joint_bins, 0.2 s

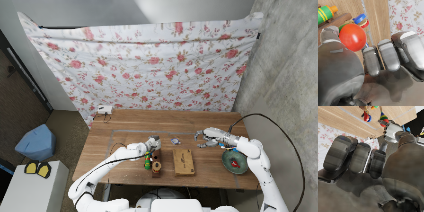R joints -62 -62 38 -134 27 -11 57, 386 -161 470, -9 58 -81, -97 -23 -6, 24, tips -56 -145 233, -53 -176 233, -29 -144 135, -8 -146 131, 11 -151 124. L joints 25 61 32 -134 57 -31 -44, 496 110 237, 58 36 -73, 58 -81 6, 54, tips -74 135 225, -75 202 225, -32 151 125, -12 153 123, 9 160 116. Camera -103 62 1332, 67 0 -75, 0 -100 0

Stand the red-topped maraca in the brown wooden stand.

128 128 128 128 128 128 128 67 128 128 128 128 128 128 128 128 128 128 128 128 128 128 128 124 125 133 131 130 125 127 31 128 128 128 128 128 128 128 128 128 128 128 128 128 128 128
